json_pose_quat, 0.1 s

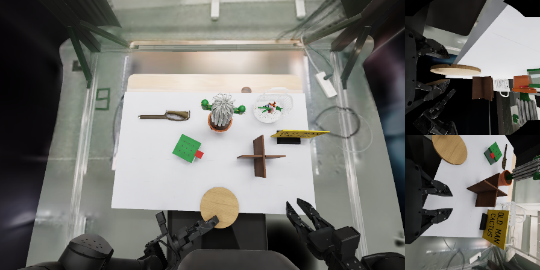R 43 -254 91, 60 21 -77, 30 -95 -3, 34. L -32 16 3, 50 -84 -21, 10 -18 98, 60. Camera 152 43 729, 19 4 -98, 3 -100 -3
{"right": {"position": [0.043, -0.254, 0.091], "rotation": [0.065, -0.930, -0.138, -0.333], "gripper": 0.034}, "left": {"position": [-0.032, 0.016, 0.003], "rotation": [0.606, 0.750, 0.204, 0.167], "gripper": 0.060}}

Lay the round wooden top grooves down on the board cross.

{"right": {"position": [0.043, -0.254, 0.092], "gripper": 0.035}, "left": {"position": [-0.029, 0.009, 0.003], "rotation": [0.609, 0.749, 0.202, 0.166]}}
